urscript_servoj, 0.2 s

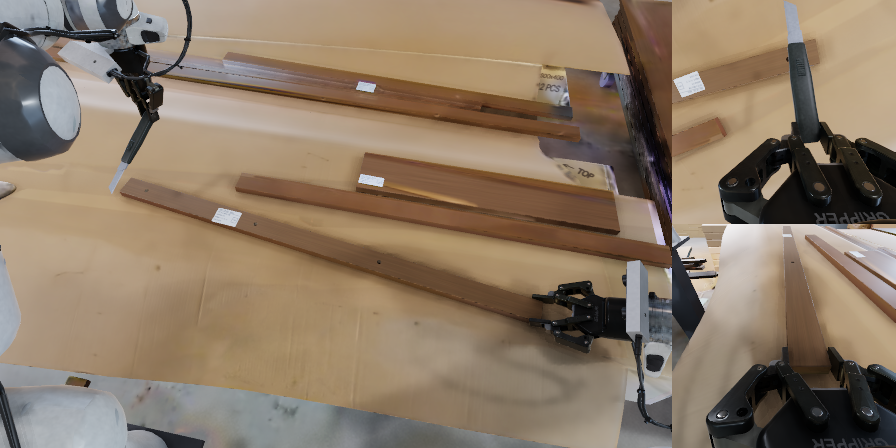R joints 101 -47 -133 -137 34 135 32, 421 -330 23, 14 89 -44, 99 -16 0, 49. L joints 14 37 4 -80 0 111 40, 660 542 173, -12 0 -99, 40 92 -4, 28. Camera 6 -20 812, 56 12 -82, 20 -98 -1
servoj([1.7586, -0.8240, -2.3260, -2.3886, 0.5926, 2.3581, 0.5639]) # right
rq_move(115) # right
servoj([0.2447, 0.6426, 0.0631, -1.4021, 0.0069, 1.9387, 0.6939]) # left
rq_move(173) # left

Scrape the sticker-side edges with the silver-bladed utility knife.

rq_move(230) # right
servoj([0.2371, 0.6669, 0.0741, -1.3783, 0.0135, 1.9406, 0.6460]) # left
rq_move(255) # left
